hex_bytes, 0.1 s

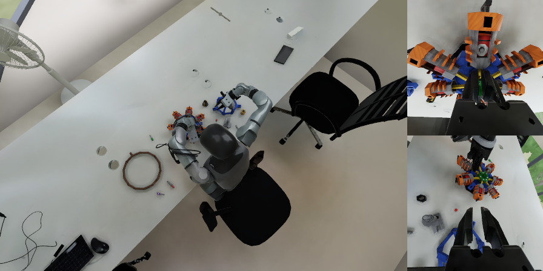R 74 1088 521, -70 63 -32, -64 -38 67, 13. L -95 1174 405, -10 99 9, -93 -6 -36, 5. Camera 1235, -1 95 30, 100 1 0

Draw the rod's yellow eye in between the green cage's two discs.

800800800800800800D507FC8027FE8007EF802FFF
